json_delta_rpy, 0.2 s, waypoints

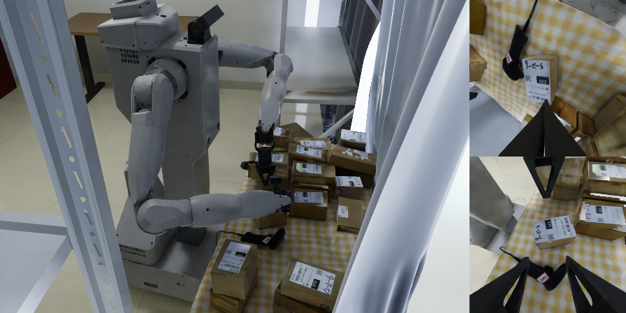R 432 -159 184, -27 66 -70, 94 35 -4, 58. L 373 -12 169, 15 -32 -93, -44 83 -35, 0. Base. Camera 622 -1332 1225, -23 79 -56, 96 28 0

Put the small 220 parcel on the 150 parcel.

{"right": {"position": {"x": 1.1, "y": 39.8, "z": -39.4}, "rotation": {"roll": 0.0, "pitch": -0.6, "yaw": 6.8}, "grip": 0.66}, "left": {"position": {"x": -0.8, "y": 5.7, "z": -17.5}, "rotation": {"roll": -0.6, "pitch": 0.0, "yaw": 0.1}}, "base": {"forward": 0.0, "left": 0.0, "turn_left": 0.1}}
